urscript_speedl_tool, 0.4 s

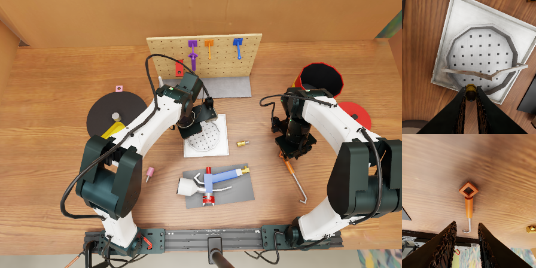R 285 737 183, 14 93 -34, 93 0 38, 31. L -40 736 281, 16 99 6, 39 -1 -92, 15. Camera 801, -1 94 34, 100 1 0

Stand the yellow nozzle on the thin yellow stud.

speedl(in_tool([0.000, 0.000, 0.000, 0.00, 0.00, 0.00]), a=5) # right
rq_move(173) # right
speedl(in_tool([-0.040, -0.002, -0.074, 0.04, -0.03, -0.30]), a=5) # left
rq_move(255) # left
